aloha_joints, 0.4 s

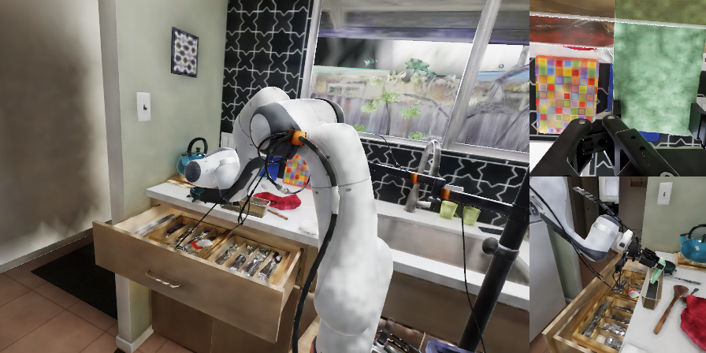R joints 5 20 -21 -110 -88 134 120, 662 -325 121, 30 -89 -35, 94 34 -6, 58. Camera -108 482 490, 58 -77 -28, -77 -62 11
[0.087, 0.353, -0.372, -1.912, -1.534, 2.333, 2.101, 0.66]

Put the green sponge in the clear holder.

[0.079, 0.400, -0.370, -1.893, -1.551, 2.358, 2.137, 0.21]
